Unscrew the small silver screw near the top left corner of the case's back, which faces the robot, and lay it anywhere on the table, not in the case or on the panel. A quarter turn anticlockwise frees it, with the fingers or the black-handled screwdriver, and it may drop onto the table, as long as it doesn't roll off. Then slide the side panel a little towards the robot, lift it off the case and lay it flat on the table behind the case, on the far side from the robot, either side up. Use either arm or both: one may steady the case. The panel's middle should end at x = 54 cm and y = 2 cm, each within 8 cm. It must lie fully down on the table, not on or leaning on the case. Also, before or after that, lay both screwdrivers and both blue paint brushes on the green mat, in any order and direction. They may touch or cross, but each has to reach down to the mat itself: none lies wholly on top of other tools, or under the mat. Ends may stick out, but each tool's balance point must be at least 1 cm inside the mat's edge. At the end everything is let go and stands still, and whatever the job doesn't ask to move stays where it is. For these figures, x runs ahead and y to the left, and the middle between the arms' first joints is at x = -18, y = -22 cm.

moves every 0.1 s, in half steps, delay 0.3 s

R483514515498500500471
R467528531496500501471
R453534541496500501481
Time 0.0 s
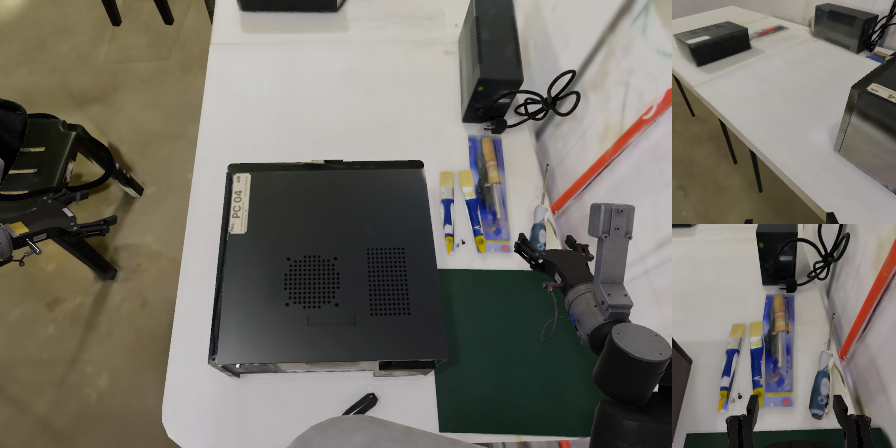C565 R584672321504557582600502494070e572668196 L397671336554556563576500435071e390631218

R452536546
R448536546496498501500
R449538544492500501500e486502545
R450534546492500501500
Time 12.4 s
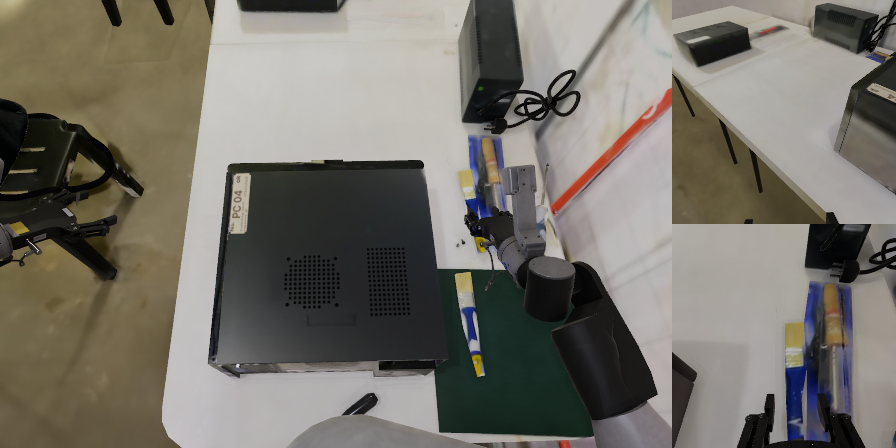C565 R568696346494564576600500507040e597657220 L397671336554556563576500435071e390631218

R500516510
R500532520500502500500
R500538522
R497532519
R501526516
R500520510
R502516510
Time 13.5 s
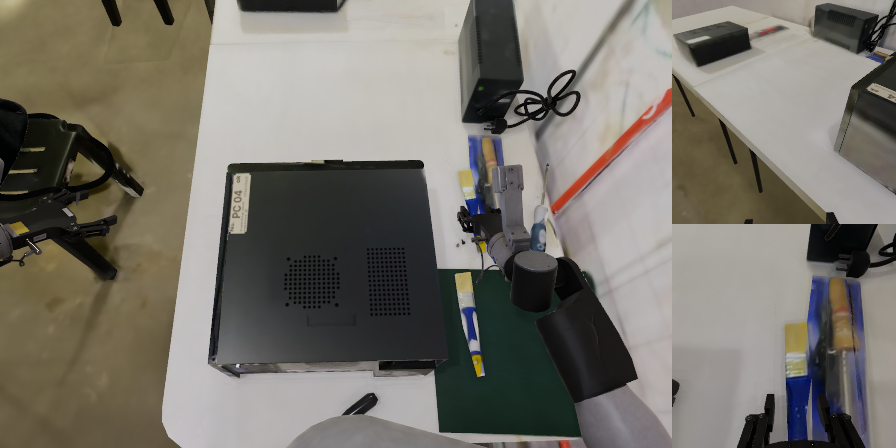C565 R568705352495564577600500506040e594657224 L397671336554556563576500435071e390631218

R501512508
R501508504500502500460
R502506500498502500460
R499506496498500500474
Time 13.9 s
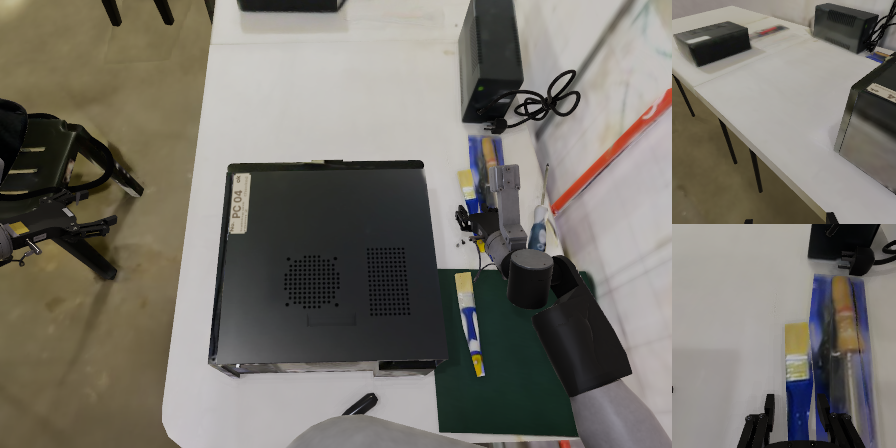C565 R568707354495564577600500507040e594657226 L397671336554556563576500435071e390631218

R501506496498500500475
R501506496498500500475
R501506496498500500475
R501506496
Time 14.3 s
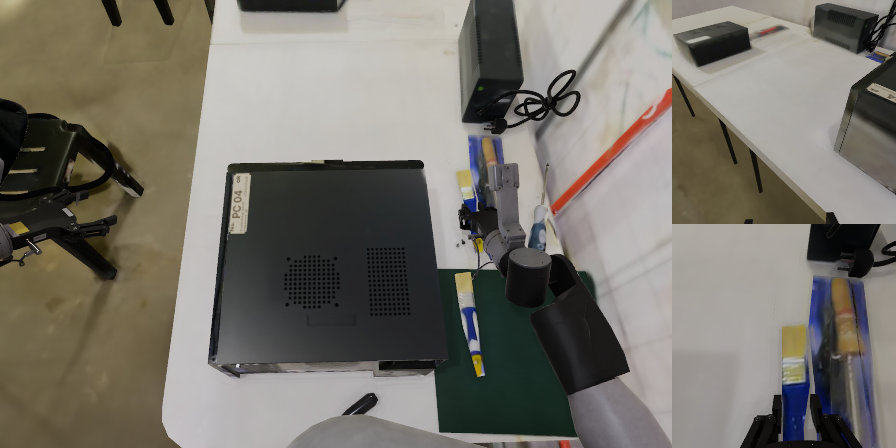C565 R568707355495564577600500506026e593658226 L397671336554556563576500435071e390631218

R502506498
R502504498
R502504498
R502504498
R502504498
R502504498
R502504498
R501478494
R502454489
R504432479
R508426466504504499490
R510454447504508499490
R511480437504510501490
R511496427500510500490
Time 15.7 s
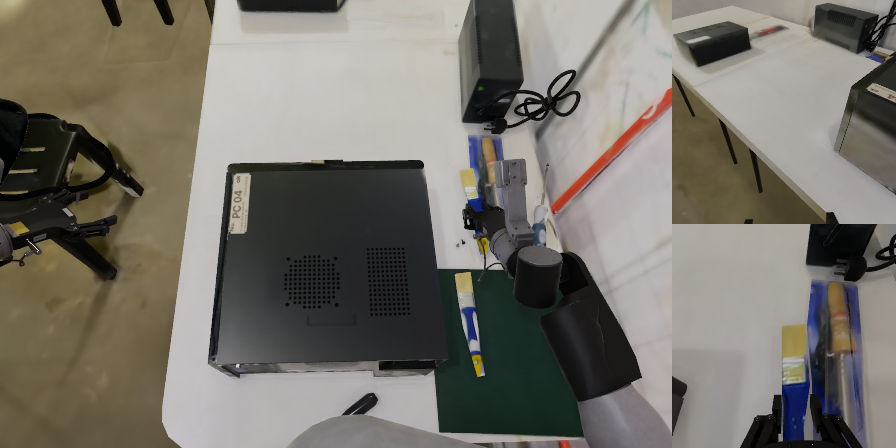C565 R568699350496565576600500505026e595657223 L397671336554556563576500435071e390631218

R506496456500506500490
R506494456502506500490
R512492443502510500490
R511496429500510502490e488506427
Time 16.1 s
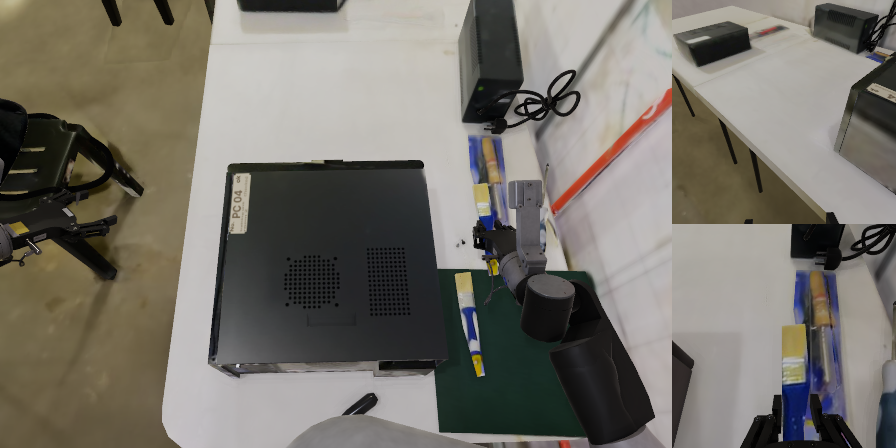C565 R570696338501565576600500499026e596659212 L397671336554556563576500435071e390631218

R506496454502506502490e489504451
R505496452502508500490
R509492441502510500490
R511494429500510500490
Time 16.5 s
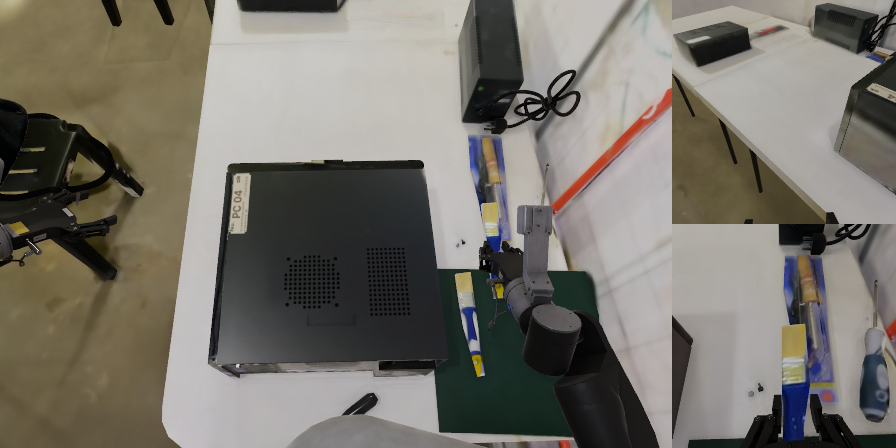C565 R571695327505565576600500494026e595660201 L397671336554556563576500435071e390631218

R510496453500506500490
R506502454502506500490
R509502441502510500490
R508508433500510500490
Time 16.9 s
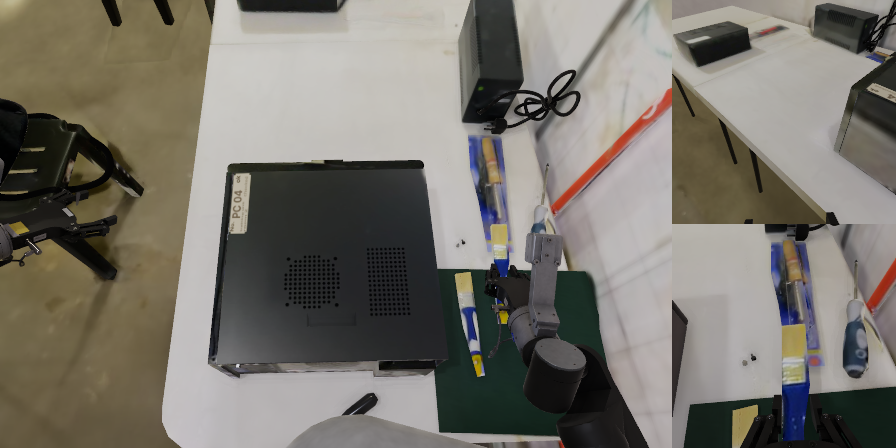C565 R573695315509565575599500488026e594659190 L397671336554556563576500435071e390631218

R507502462
R504514477
R503520483
R500528480
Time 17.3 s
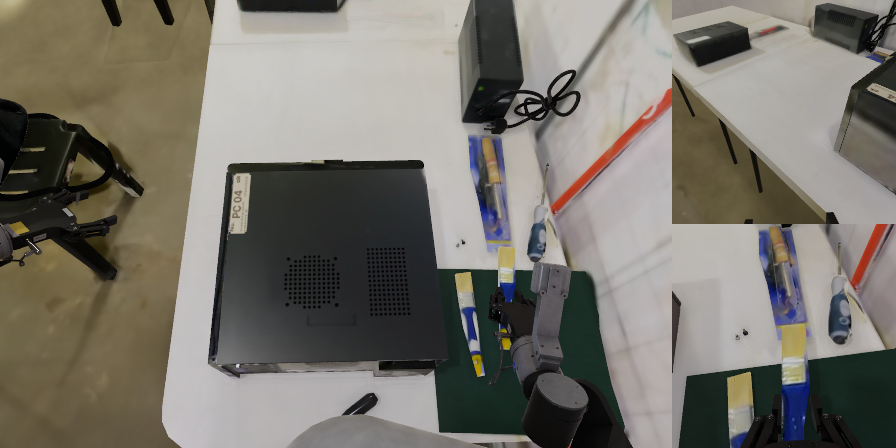C565 R574696305513565575598500482026e594656180 L397671336554556563576500435071e390631218

R501516486
R502512491e492500489
R502512498e490502492
R502512498
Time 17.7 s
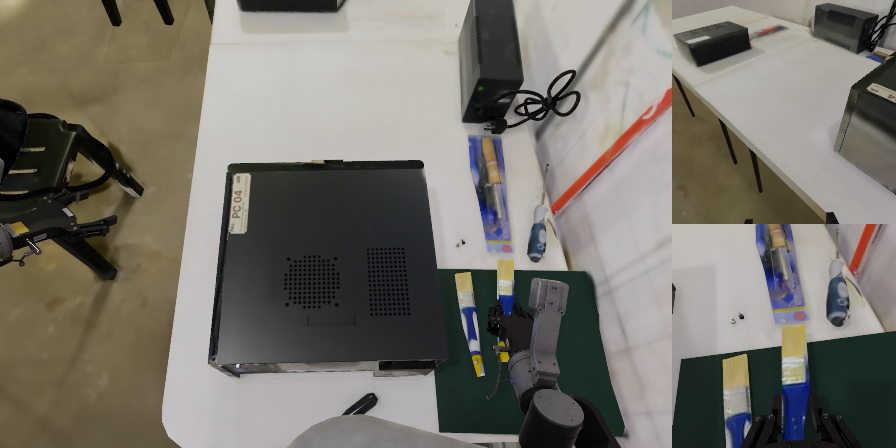C565 R574701300514565575598500482026e594653176 L397671336554556563576500435071e390631218

R500510498
R500508498
R500508498
R500508498
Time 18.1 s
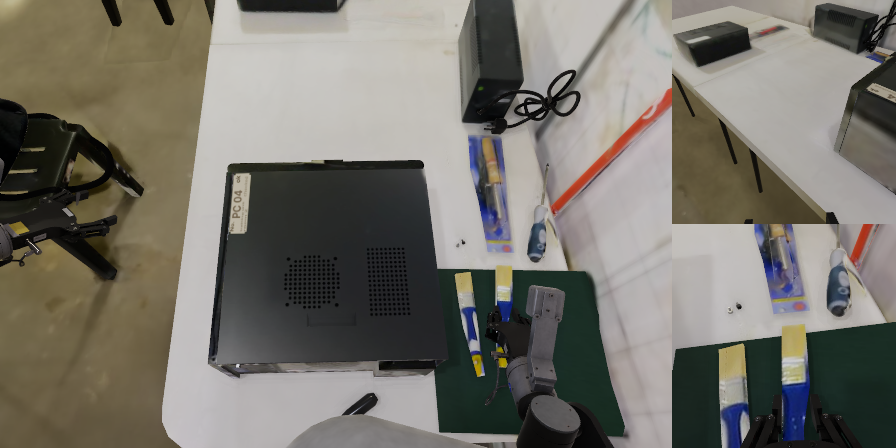C565 R574704299514565575598500482026e594653174 L397671336554556563576500435071e390631218

R500504500502502500515
R500498502502502500515
R501496504502502500513
R501494504
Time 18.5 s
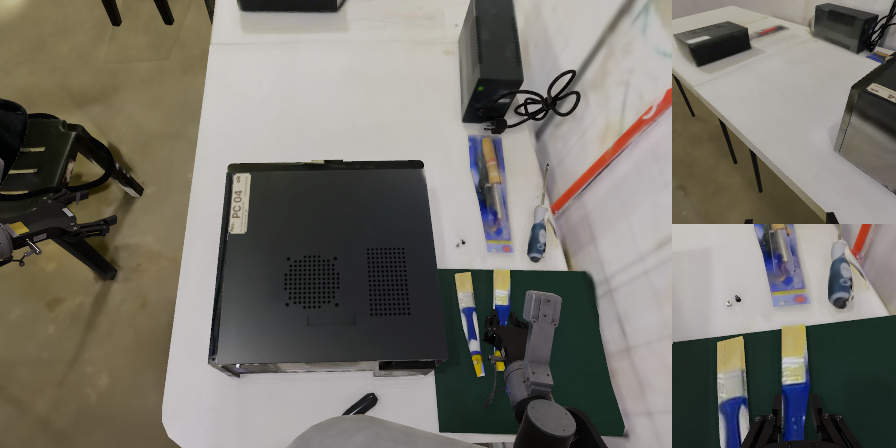C565 R574707298514565575598500482027e593653174 L397671336554556563576500435071e390631218

R501494504
R501494504
R501496504
R501498504
